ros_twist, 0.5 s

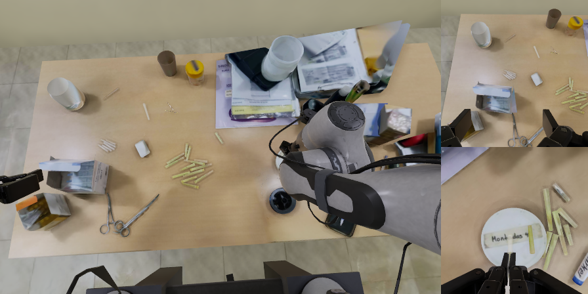R 425 -259 67, 1 0 -100, -56 -83 0, 4. L 347 364 388, 49 -1 -87, 0 -100 1, 88. Camera 235 -11 839, 31 -2 -95, -6 -100 0

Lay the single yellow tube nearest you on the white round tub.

right_twist: {linear: {x: 0.002, y: -0.006, z: -0.028}, angular: {x: 0.00, y: -0.01, z: 0.14}}
right_gripper: {position: 0.000}
left_twist: {linear: {x: 0.000, y: 0.000, z: 0.000}, angular: {x: 0.00, y: 0.00, z: 0.00}}
left_gripper: {position: 0.088}
